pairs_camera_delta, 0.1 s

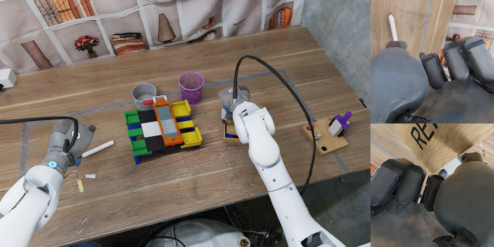R 137 -33 977, 10 44 89, -8 90 -44, 34, tips -36 -148 228, -32 -190 229, -10 -145 131, 11 -149 125, 27 -153 115. L -291 53 798, -37 14 92, 21 -95 23, 33, tips -29 144 235, -29 185 235, -4 146 139, 19 148 135, 33 153 123. Camera 875, 0 -55 -83

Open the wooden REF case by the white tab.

R: position x=+19 y=-14 z=-20 rotation rx=+1.6 ry=-7.5 rz=+5.6 grip=-6 thumb thumb_x=+0 thumb_y=+1 thumb_z=+0 index index_x=+0 index_y=+0 index_z=+0 little little_x=+0 little_y=+0 little_z=+0 | L: position x=+0 y=+0 z=+0 rotation rx=-0.1 ry=+0.0 rz=+0.0 grip=+2 thumb thumb_x=+0 thumb_y=+1 thumb_z=+0 index index_x=+0 index_y=+0 index_z=+0
